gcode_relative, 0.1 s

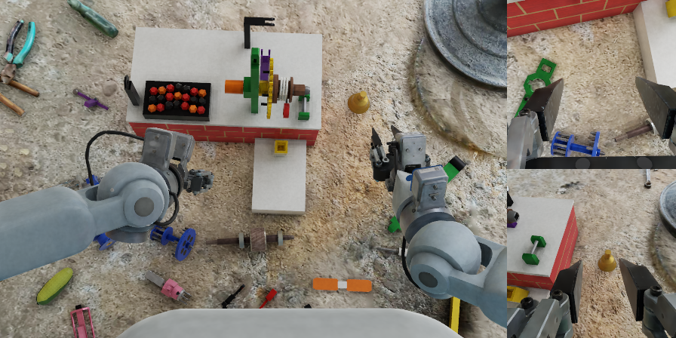R 427 -220 246, 81 9 -58, 12 -99 1, 33. L 378 125 171, 36 -17 -92, -25 -97 8, 63. Camera 104 12 1201, 26 0 -97, -1 -100 0

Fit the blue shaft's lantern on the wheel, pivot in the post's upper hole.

T1 G91 G1 X0.0 Y0.0 Z0.0 A0.0 B0.0 C0.0 S34.2
T2 G91 G1 X-4.1 Y3.1 Z-4.1 A-1.6 B1.7 C3.2 S63.8
